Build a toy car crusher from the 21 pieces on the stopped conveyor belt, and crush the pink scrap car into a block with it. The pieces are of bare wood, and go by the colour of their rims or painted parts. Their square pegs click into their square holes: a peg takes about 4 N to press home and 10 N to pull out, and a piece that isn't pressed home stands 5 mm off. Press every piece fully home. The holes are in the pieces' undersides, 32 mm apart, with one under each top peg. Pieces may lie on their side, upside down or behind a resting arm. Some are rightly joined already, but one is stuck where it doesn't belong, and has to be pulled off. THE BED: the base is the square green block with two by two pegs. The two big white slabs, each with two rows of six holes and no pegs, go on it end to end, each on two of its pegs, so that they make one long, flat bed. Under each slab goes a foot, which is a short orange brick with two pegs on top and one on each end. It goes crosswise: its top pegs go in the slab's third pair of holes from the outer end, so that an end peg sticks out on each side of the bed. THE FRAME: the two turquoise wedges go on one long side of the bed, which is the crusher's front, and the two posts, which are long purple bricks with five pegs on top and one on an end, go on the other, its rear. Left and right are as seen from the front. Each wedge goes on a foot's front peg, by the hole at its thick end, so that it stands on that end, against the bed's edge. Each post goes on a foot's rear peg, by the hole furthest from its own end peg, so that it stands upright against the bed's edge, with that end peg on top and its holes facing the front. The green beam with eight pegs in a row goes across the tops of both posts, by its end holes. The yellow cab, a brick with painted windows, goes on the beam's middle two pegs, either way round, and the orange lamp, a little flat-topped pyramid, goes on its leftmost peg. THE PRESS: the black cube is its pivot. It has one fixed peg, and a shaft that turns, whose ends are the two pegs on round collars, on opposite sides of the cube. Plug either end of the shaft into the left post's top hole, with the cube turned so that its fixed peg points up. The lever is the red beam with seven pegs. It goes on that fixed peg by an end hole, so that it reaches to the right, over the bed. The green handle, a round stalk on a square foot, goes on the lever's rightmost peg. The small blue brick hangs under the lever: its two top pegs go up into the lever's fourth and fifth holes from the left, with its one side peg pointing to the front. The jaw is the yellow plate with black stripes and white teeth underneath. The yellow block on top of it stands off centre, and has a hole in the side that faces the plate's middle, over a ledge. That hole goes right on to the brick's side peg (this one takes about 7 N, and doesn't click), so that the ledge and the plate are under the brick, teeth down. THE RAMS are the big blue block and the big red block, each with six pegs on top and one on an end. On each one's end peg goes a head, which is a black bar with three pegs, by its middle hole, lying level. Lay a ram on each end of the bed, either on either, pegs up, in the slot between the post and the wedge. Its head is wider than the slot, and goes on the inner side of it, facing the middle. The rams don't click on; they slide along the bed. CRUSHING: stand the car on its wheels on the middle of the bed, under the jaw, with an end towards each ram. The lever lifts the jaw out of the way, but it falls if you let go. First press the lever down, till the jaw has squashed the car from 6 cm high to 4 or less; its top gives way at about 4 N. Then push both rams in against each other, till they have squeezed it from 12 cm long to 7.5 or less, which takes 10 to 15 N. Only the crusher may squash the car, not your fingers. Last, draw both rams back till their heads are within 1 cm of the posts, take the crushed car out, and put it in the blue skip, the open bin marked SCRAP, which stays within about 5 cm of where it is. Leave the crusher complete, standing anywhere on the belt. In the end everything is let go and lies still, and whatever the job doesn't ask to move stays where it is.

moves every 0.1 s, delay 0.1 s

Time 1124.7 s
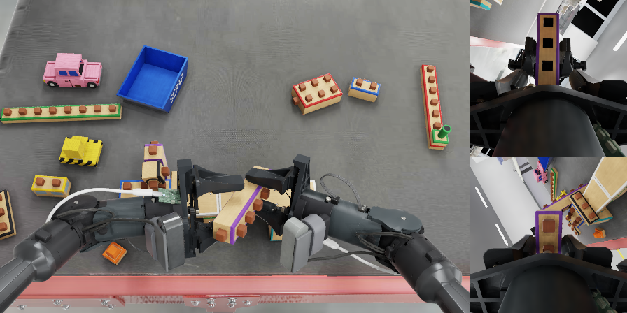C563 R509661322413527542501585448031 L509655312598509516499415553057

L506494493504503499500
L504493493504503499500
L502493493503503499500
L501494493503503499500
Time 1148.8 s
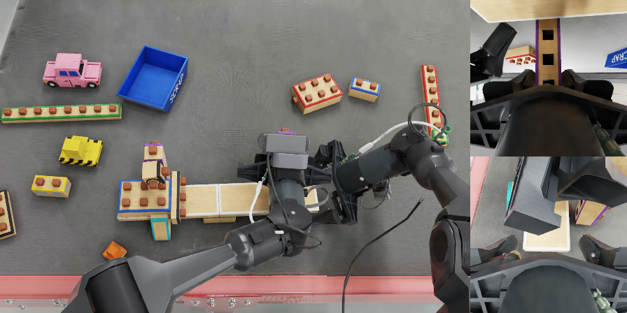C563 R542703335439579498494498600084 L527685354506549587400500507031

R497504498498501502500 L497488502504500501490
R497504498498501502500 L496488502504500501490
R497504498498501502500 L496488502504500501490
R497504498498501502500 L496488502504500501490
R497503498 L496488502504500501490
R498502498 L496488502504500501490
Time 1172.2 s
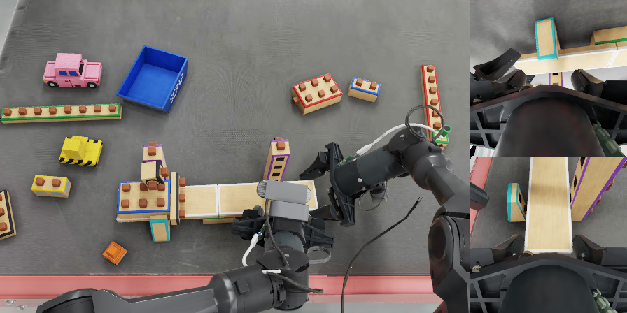C563 R541705334437577496494500600063 L525689322509575566401499514062

L493488515504497500500
L494489515504497500500
L494489515504498499500
L494489515504498499500
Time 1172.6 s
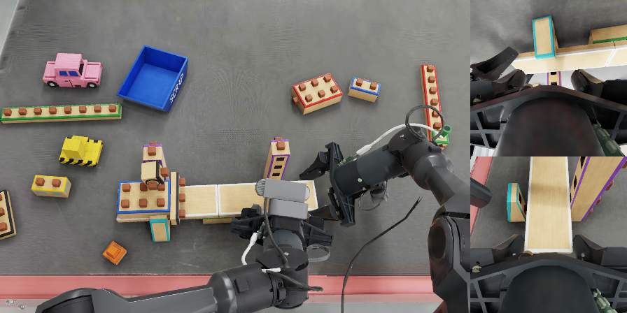C563 R541705334437577496494500600063 L524689322508575566401499514062

L494489515504498499500
L494490514503498500500
L494491514503498500500
L494491515504498500500
L494491515503498500500
L494491514503498500500
L494491514503498500500
L494491514503498499500
L494491514503498499500
L495491514503498499500
L494491515503497500500
L494491514503497500500
L495495514503497500495
L495499514502497500495
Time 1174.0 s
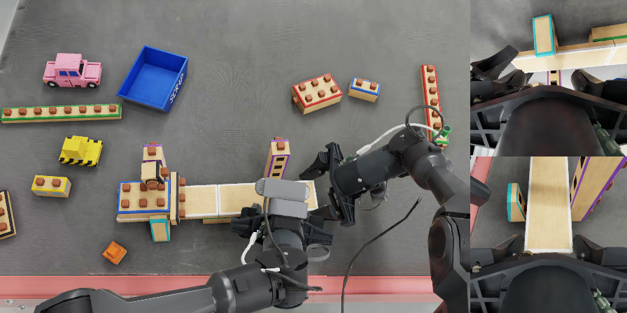C563 R541705334437577496494500600063 L524688322509574566401499514060

L497511512499495500500
L498522511496494501500
L499529511496494501500
L498527511497494500500
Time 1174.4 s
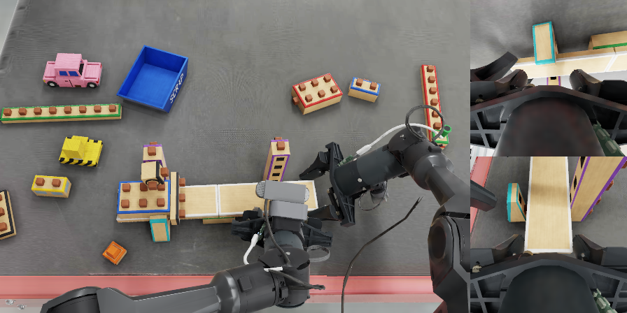C563 R541705334437577496494500600063 L524693321506577564401498512058

L498517512499495499500
L497514513500496499500
L496513514500497500500
L495513514501497500500
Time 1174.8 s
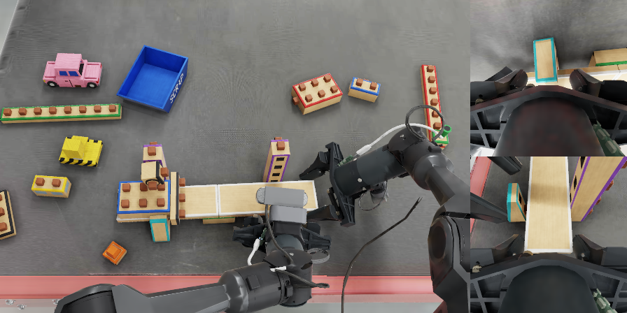C563 R541705334437577496494500600063 L525699321504579562400498509058

L495509514501497500500
L495507513501497500500
L495506514502497500500
L494508514502497500500
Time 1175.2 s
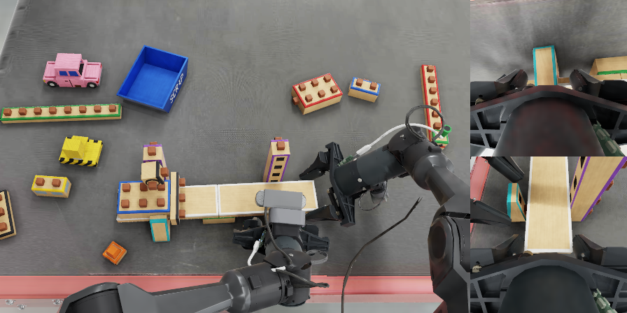C563 R541705334437577496494500600063 L525703321504580560400498509058

L494507514502497500500
L494506514502497501500
L495505515502497501500
L494503515502497501500
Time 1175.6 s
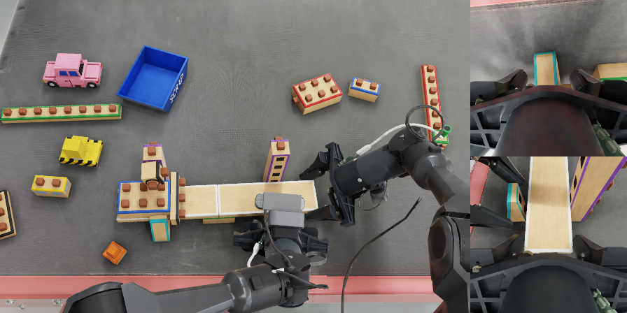C563 R541705334437577496494500600063 L525706321504580560400499508058

L495500515502497500500
L495498515502497500500
L495498514502498500500
L495498514502498500500
L495498514502498500500
L495498514502498500500
L495498514502497500500
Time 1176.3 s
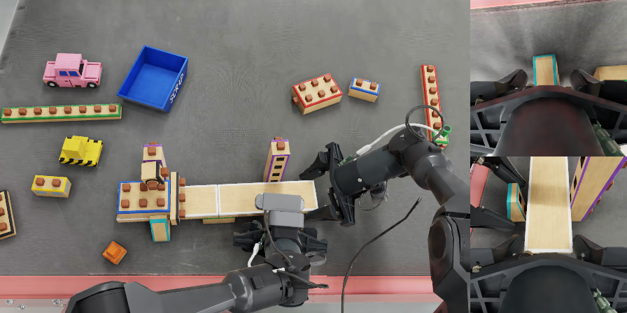C563 R541705334437577496494500600063 L525707321504580560400499508058

L496498511502498500500
L497498510
L497498509
L497498509
L497498509
L497498509
L497498509
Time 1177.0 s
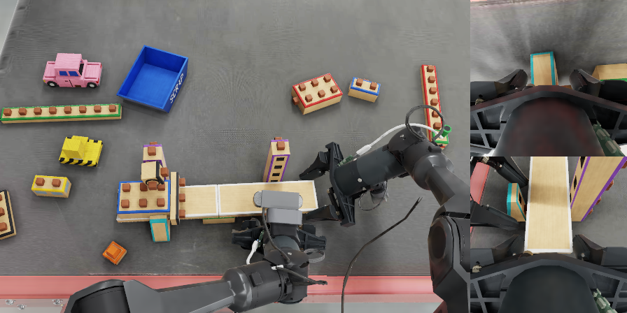C563 R541705334437577496494500600063 L524706322503580560400499507058

L498498507
L499499505
L499499503
L500499503
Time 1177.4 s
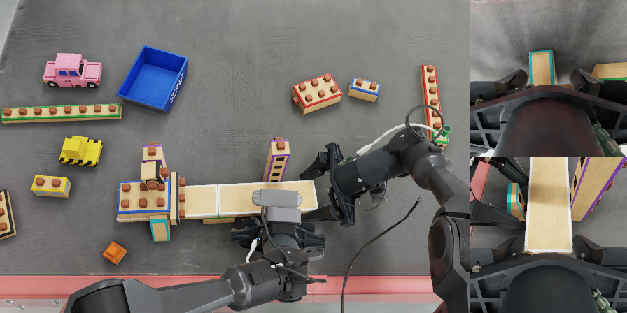C563 R541705334437577496494500600063 L524706323503579561400499506058

L500499503
L500499503
L500498503
L500498503
L500498502
L500498502
L500498503
L500498503
L501500500
L503501498500501500500
L504502497500502500500
L504502497
L505503495499502500500
L505504494
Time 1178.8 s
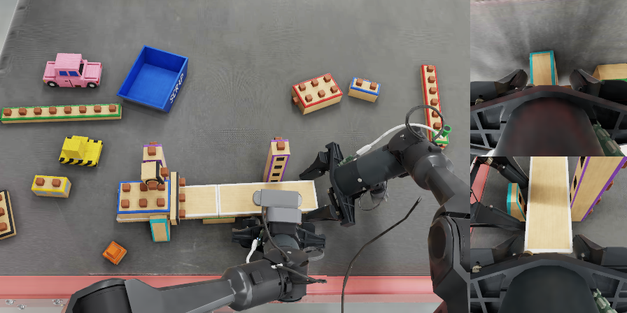C563 R541705334437577496494500600063 L524707323503579561400499507058

L505503494
L504501495
L504500496
L503499497
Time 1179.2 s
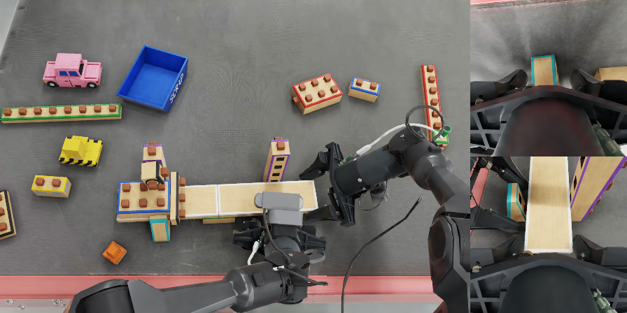C563 R541705334437577496494500600063 L525708322503580561400498508058

L503499497
L503499497
L503499497
L503499497
L503499497
L502499498
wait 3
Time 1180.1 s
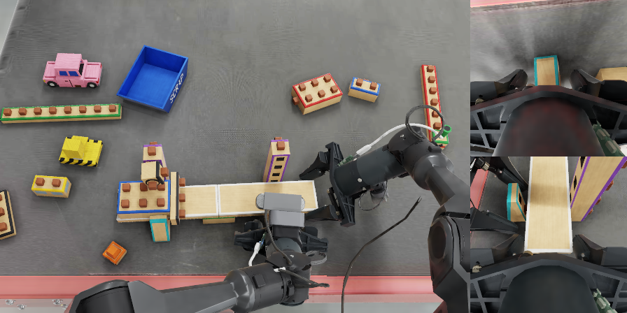C563 R541705334437577496494500600063 L526708322504580560400499508058

L500500500500501500460
L500501500500501500460
L500501500500501500460
L499501500500500500467
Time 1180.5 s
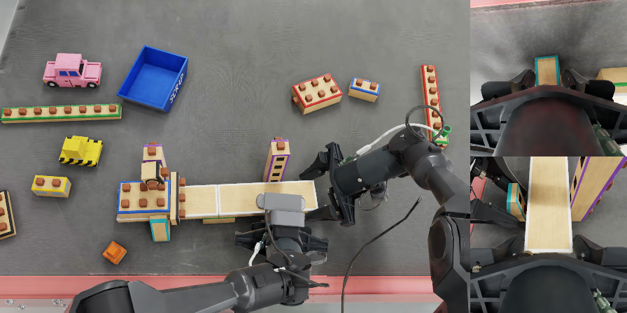C563 R541705334437577496494500600063 L526708322504580560400499508034

L499501500500500500467
L499501500500500500467
L499500498
L499499496
L500498497496498500490
L501497498492495500490
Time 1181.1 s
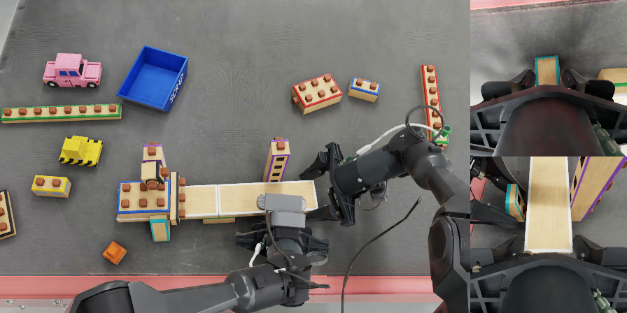C563 R541705334437577496494500600063 L526708321505580560400500508034

L501496499490493500490
L498497501489492500490
L496499502493494501490
L495500502496497501490
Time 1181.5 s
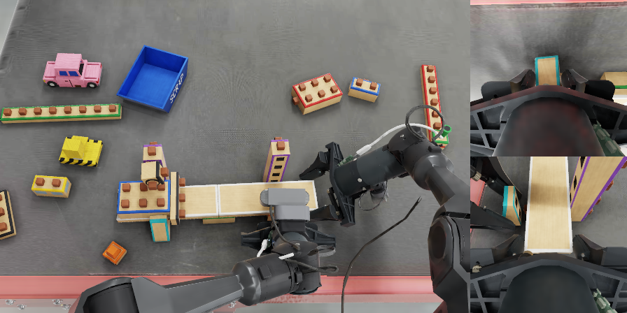C563 R541705334437577496494500600063 L528707320503586551400503501034

L495501502
L496500502
L496500502
L497500502
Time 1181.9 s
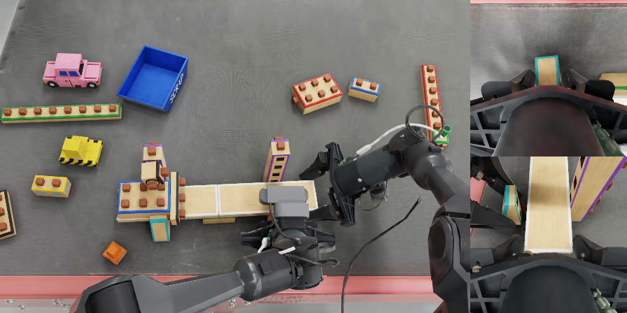C563 R541705334437577496494500600063 L528707320502586550400502501034

L497500502
L496500502
L497500502
L497500502
L497500502
L496500502
L497500502
L497500501
L497499501
L497499501
L497500501
L497500501
L497500501
L497500501
L497500501
L497500501
L498499500
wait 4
R500501500 L498499500500499501490
R500502500 L497499500500498502490
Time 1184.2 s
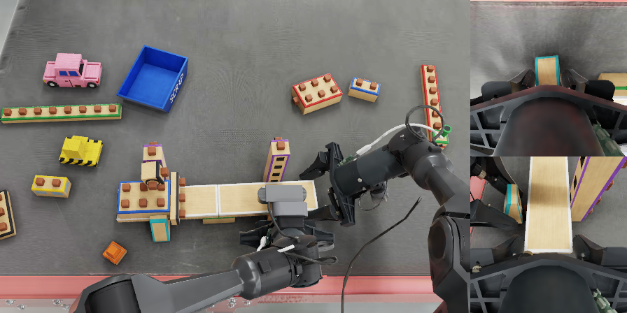C563 R541705334437577496494500600063 L527707321501587550400502500034

R500503499 L498499503
R500502498 L500498506
R500503497499499500490 L501499508501500500490
R499503495498498500490 L500499509502500500490
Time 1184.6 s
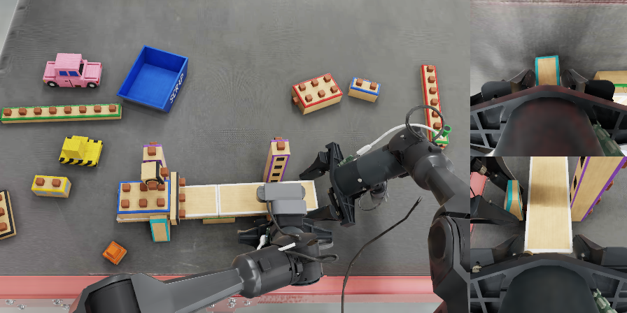C563 R541705334437577496494500600063 L526706321499587550400500498034

R499502495 L498503506501499501490
R500502495 L496506504500499502490
R501502496 L491508504500498504490
R502503496499498499490 L487510504500497505490
R504504496 L484510504500497506490
R505504496500498498490 L481510504500496507490
R505505496500497498490 L479508505500496508490
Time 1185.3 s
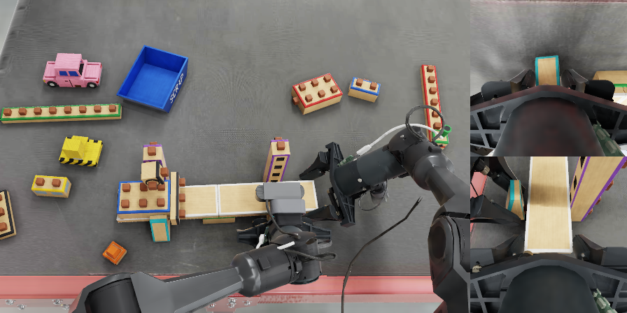C563 R541705334437577496494500600063 L524708321497587549400497498033

R505505496500497497490 L483504507501496506490
R503504495499497498490 L490503507501498503490
R501503495 L496502507501499501490
R501503494499497499490 L498501508503500501490
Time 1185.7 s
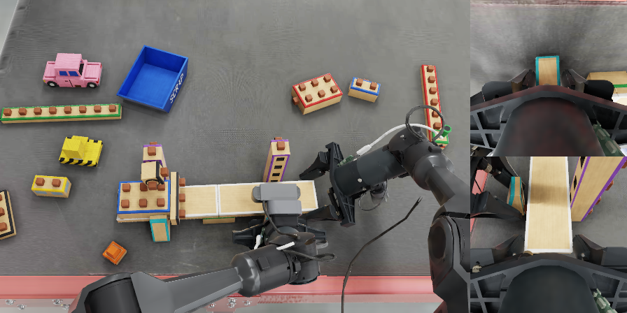C563 R541705334437577496494500600063 L523708321495587549400496497032

R501504493498497499490 L500500509504502500490
R501503492498497500490 L501499510505503499490
R500503491498496500490 L502499511507504497490
R500504491497496500490 L501498511508504499490
R499504490497496500490 L502497512508504501490
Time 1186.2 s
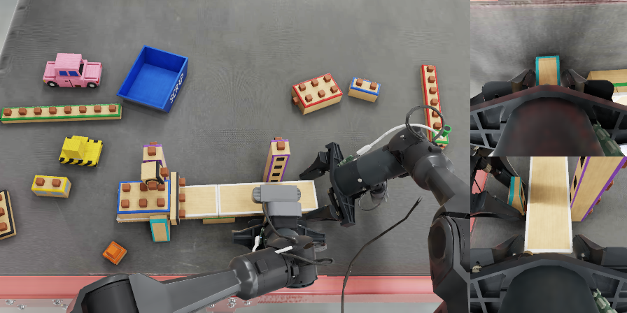C563 R541705334437577496494500600063 L523708321496585552400496500032

R499503490497496500490 L503498511508505499490
R499503491497496500490 L504498511507505496490
R499503491497496500490 L504497511507505497490
R499503491497497500490 L505497511507505499490
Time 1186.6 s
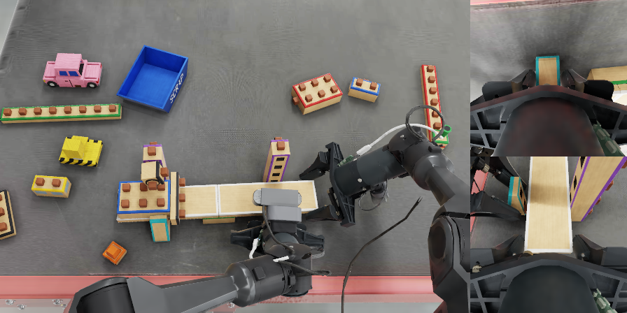C563 R541705334437577496494500600063 L523708321499583556400495505032

R498503490497497501490 L506497511507505499490
R498503490497497501490 L506497511506506496490
R499503490497496500490 L505497512505504497490
R499503490497496500490 L504498512504502498490
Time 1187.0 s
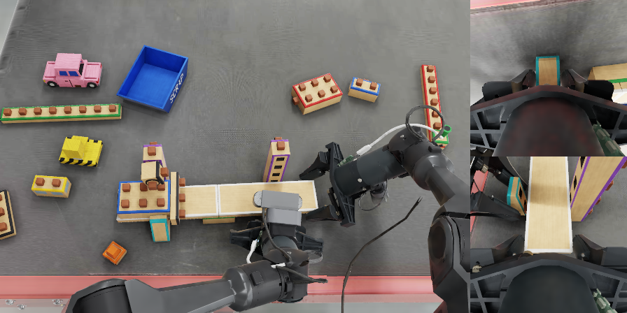C563 R541705334437577496494500600063 L523708322501581559401494509032

R499503494498498500490 L505499510503501498490
R500502497499499500490 L506500507502501497490
R500502499500500500490 L507501505501501497490
R500502500 L507501504501502497490
R500502500 L507501504501502497490
R500502500 L507501505501502497490
R500502500 L507501505501502497490
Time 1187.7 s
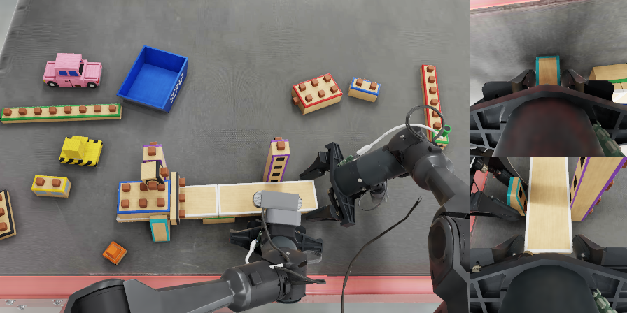C563 R541705334437577496494500600063 L523708322502581559401495510032

R500502500 L505501504
R500502500 L504501504
R500502500 L504501504
R500502500 L504501504
R500502500 L504501504
R500502500 L504501504
R500502500 L504501504
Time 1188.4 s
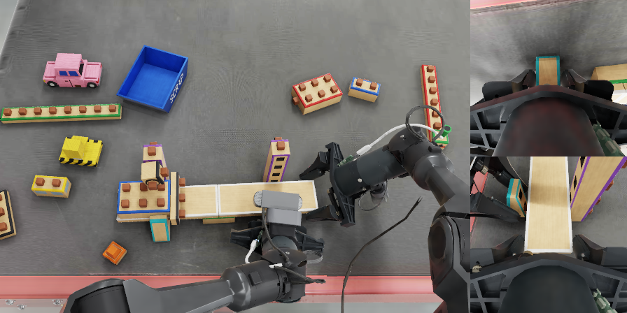C563 R541705334437577496494500600063 L524708322503581559401496510032

R500502500 L504501504
R500502500 L504501504
R500502500 L504501504
R500502500 L504501504
R500502500 L502500501
R500502500 L501500498500500500490
R500502500 L500499495
